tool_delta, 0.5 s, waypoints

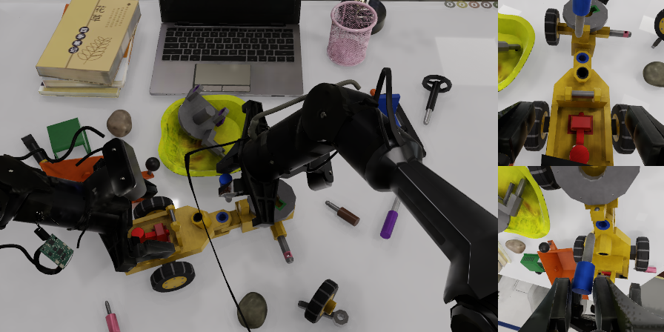R -28 572 369, -57 80 16, 9 25 -96, 18. L -130 621 333, 65 72 23, 33 0 -94, 79. Camera 726, 0 83 56, 100 0 0

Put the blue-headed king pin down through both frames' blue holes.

R498510513494496504482 L500500499500500500501
